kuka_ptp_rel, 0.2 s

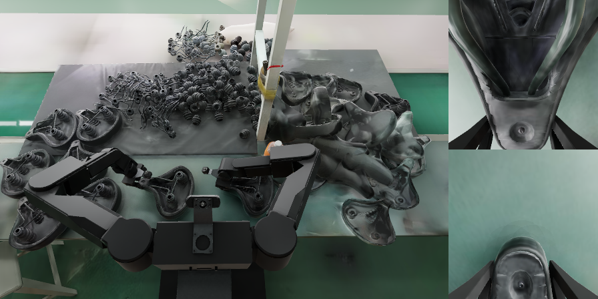R joints -76 29 107 -109 -74 -10 69, 339 -67 34, 0 4 -100, 96 -26 -2, 52. L joints 82 -62 -107 91 28 -64 -9, 344 311 42, -12 -33 -94, -95 30 2, 50. Camera -151 -47 1166, 51 -2 -86, -1 -100 1

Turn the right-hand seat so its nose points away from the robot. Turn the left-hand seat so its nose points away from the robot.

R: PTP_REL {A1 -0.11, A2 -0.56, A3 -0.45, A4 1.34, A5 -1.92, A6 -2.71, A7 -0.11}
R: GRIP(34.8)
L: PTP_REL {A1 0.18, A2 2.19, A3 0.50, A4 -1.66, A5 -4.88, A6 -2.45, A7 4.81}
L: GRIP(34.7)
